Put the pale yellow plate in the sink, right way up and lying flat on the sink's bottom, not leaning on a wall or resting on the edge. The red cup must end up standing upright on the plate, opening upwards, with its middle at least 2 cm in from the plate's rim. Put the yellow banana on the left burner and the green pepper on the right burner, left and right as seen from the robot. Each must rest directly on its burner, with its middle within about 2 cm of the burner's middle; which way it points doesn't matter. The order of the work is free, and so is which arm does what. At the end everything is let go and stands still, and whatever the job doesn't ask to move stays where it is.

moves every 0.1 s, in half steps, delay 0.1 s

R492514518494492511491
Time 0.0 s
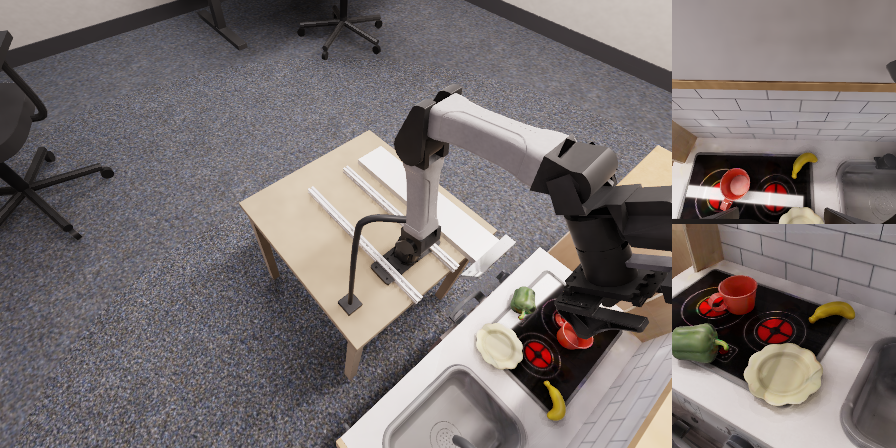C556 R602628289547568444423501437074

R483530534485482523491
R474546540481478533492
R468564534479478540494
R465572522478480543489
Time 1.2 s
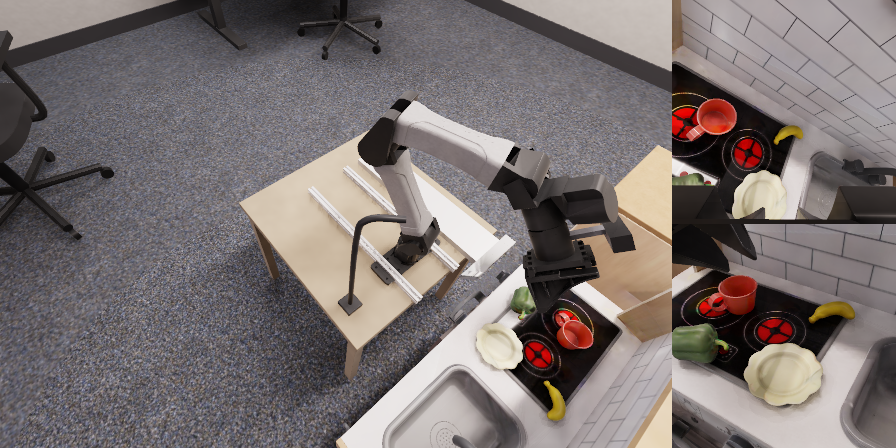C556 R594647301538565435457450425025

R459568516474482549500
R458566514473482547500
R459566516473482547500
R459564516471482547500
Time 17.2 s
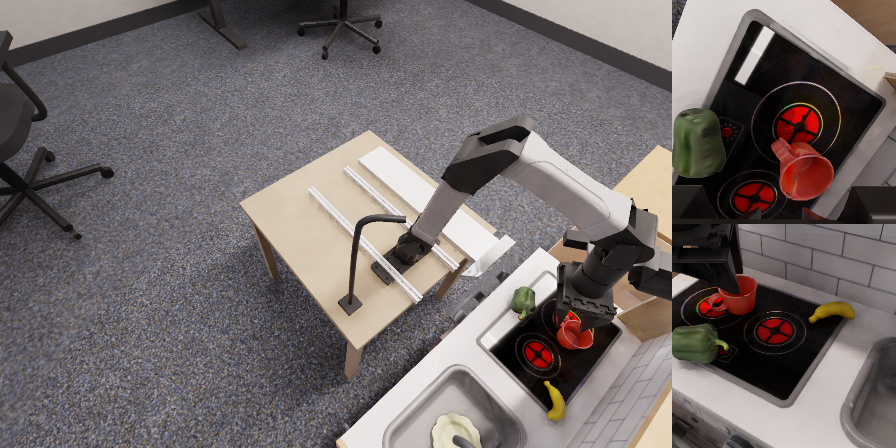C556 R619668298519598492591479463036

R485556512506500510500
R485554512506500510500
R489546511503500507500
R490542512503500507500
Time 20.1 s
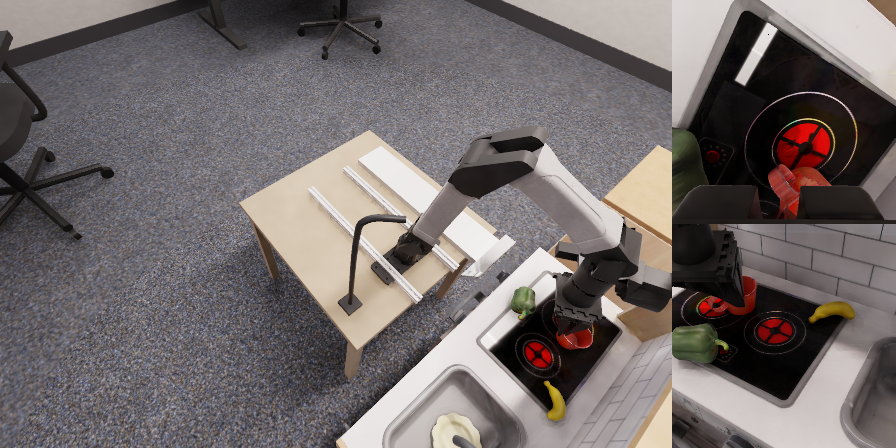C556 R620678299518598493591481463003

R484386487495516491497
R467360474490532485497
R442382477491538486497
R426412479491538488497
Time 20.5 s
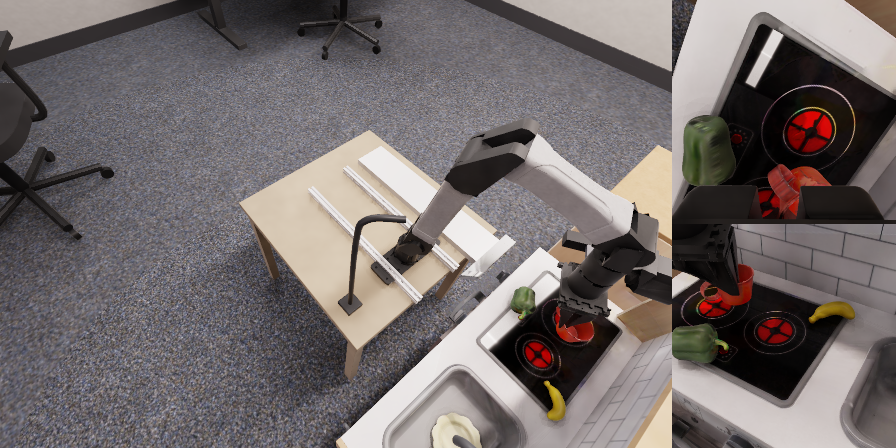C556 R615668300514599494589485457003

R415444485493536494497
R433462492495526498497
R425476490496526500497
R418484482495528498497
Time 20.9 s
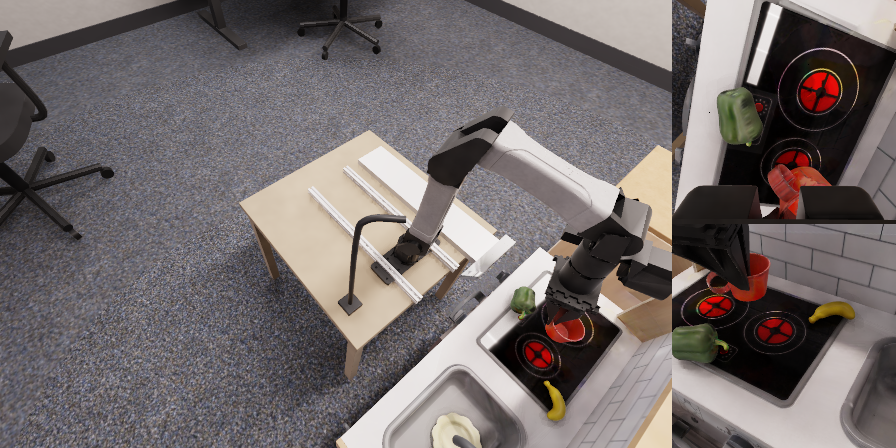C556 R605661299515599491581483444003

R403484477495532498497
R424480480495526498497
R431486475495524498497
R428498470495526498497
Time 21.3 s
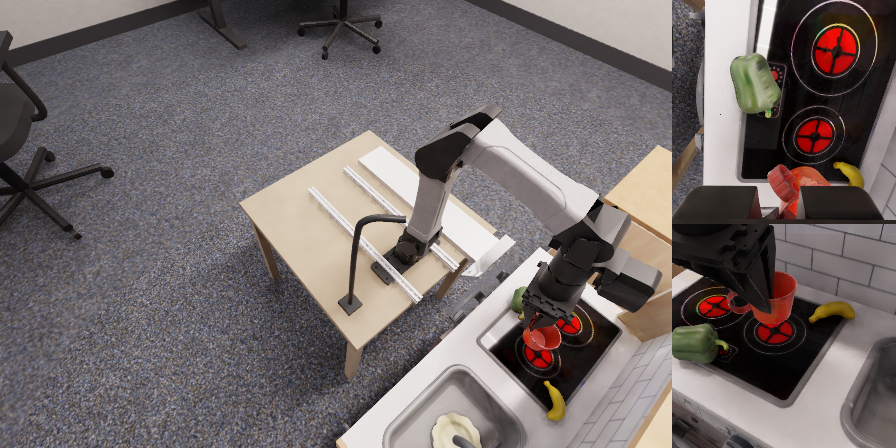C556 R593661296513599489572483432003

R417504461495530498497
R444496470494520496497
R452502465495518498497
R453512456495518498497
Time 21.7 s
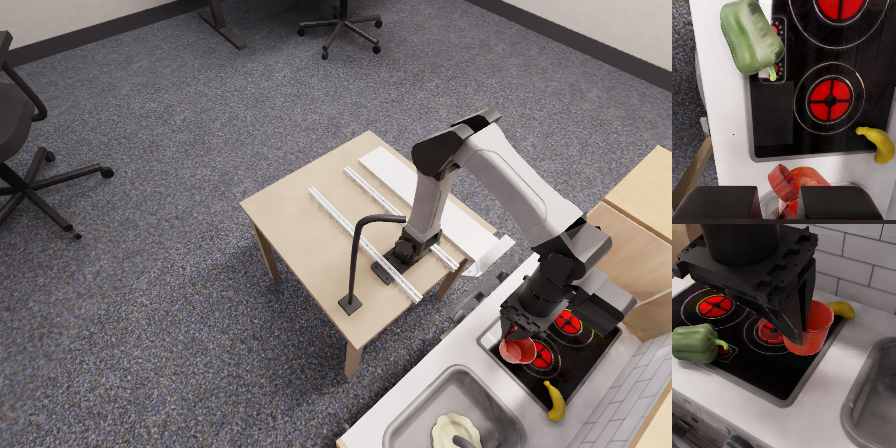C556 R582664291510599488561485422003

R441526447497524499497
R453526460501518502497
R459528456501516502497
R461524442498520501497
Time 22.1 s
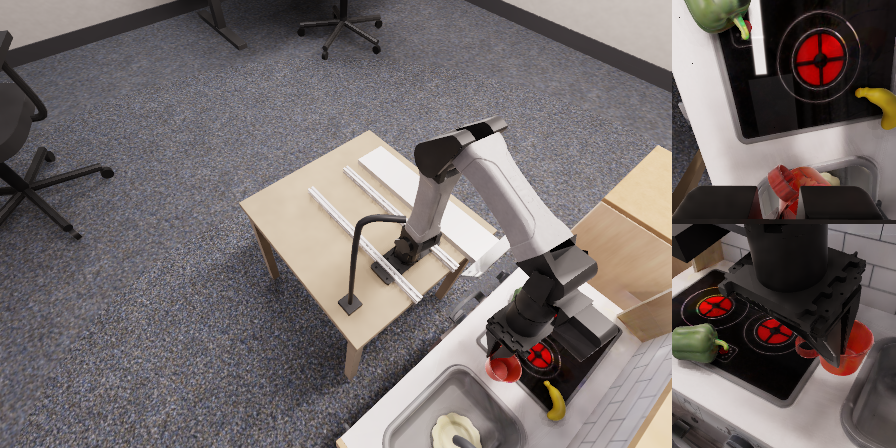C556 R575668284509599486550483415003

R453528428496524500497
R466514444496518500497
R470508439493518498497
R472506427490522497497
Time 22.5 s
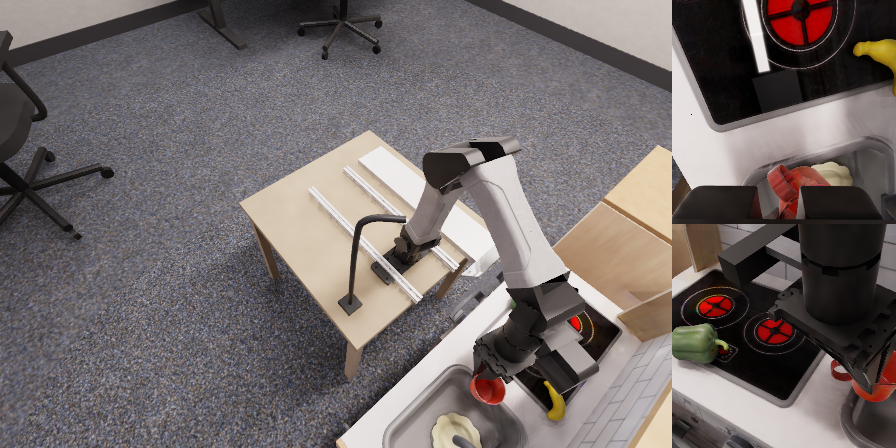C556 R569675276506599487541485410003

R465514408488528496497
R472506432490524497497
R470512439491524499497
R470514439491524499497
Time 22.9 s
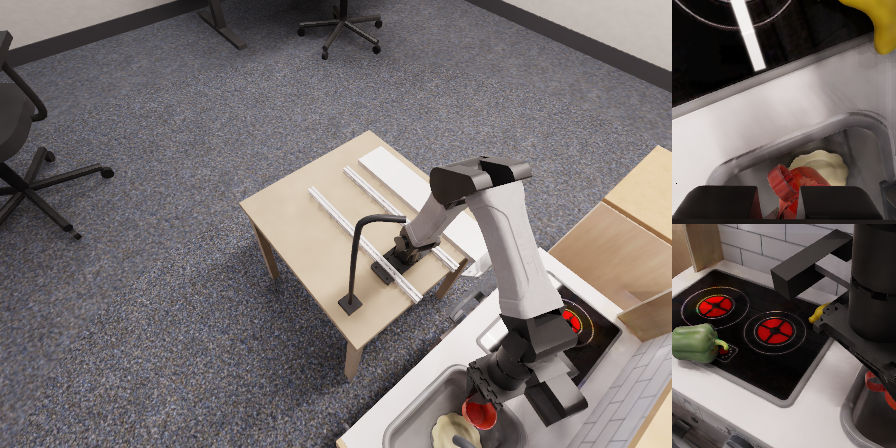C556 R565681267506599485530484406003

R467520436491526499497
R466518444494524500497
R475504456494518500497
R485500465492512501497
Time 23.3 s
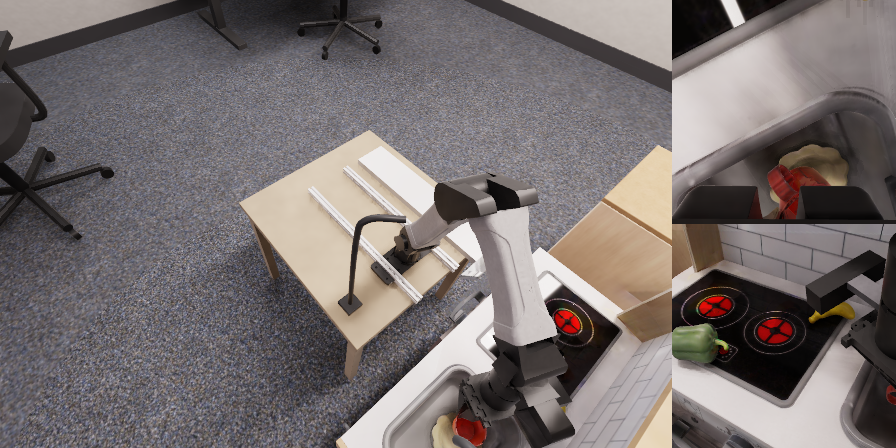C556 R561687261504599484520484403003

R489500470491510499497
R491504476492508501497
R489508483496506501497
R487512488498506501497
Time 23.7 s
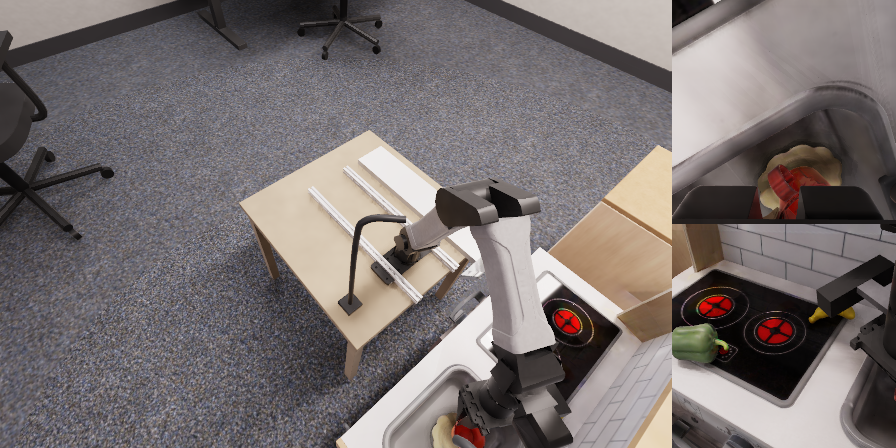C556 R561689258504598482517481403003

R486514492498506501497
R487516494499506503497
R485518499501506502497
R485514499
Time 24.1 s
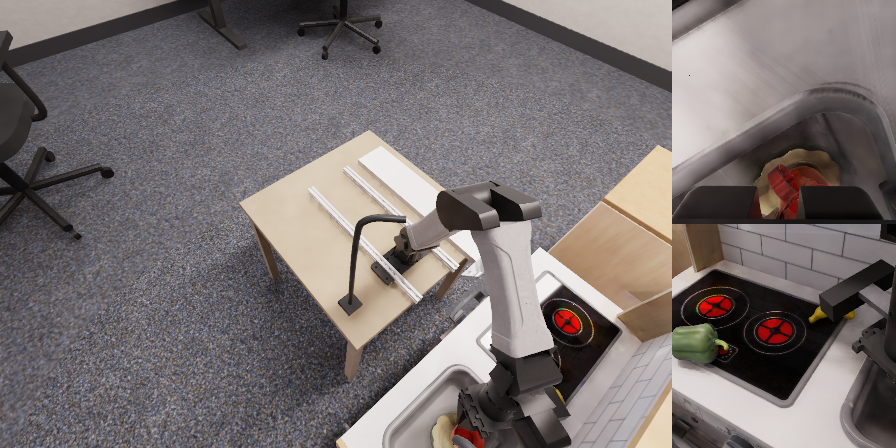C556 R561691257504598480516480403003

R487508499
R486502497
R487502494
R487502494
R487502494
R488500496
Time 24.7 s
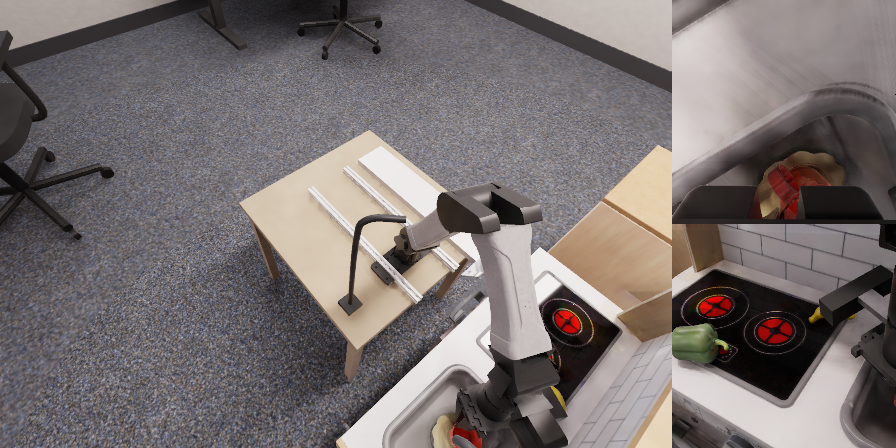C556 R561692258503598481516481403003

R490500497
R495500498
hold
hold
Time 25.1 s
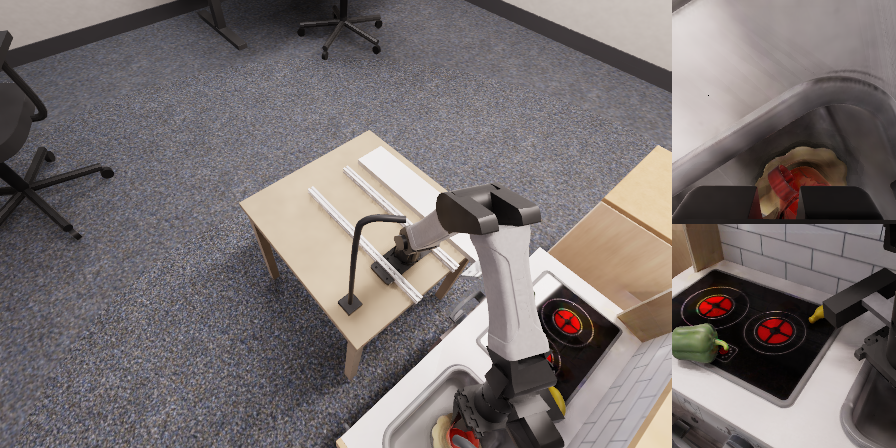C556 R560693258503598481514481403003

hold
R499498498500500500527
R499498498500500500527
R501498497500500500522
R501496497
R503494497
